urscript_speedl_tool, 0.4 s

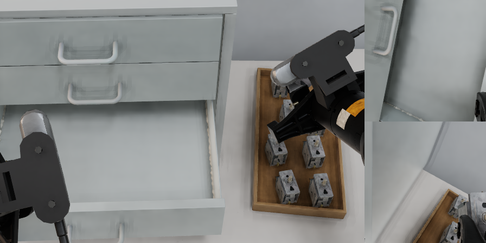R 162 560 483, -25 51 82, 86 -27 43, 25. L -148 512 298, 29 77 56, 27 50 -82, 2. Camera 765, 1 80 60, 100 -1 0

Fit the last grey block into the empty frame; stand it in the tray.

speedl(in_tool([-0.026, 0.080, 0.099, -0.07, -0.25, 0.37]), a=5) # right
rq_move(255) # right
speedl(in_tool([-0.036, 0.020, 0.016, -0.01, -0.04, -0.48]), a=5) # left
rq_move(252) # left
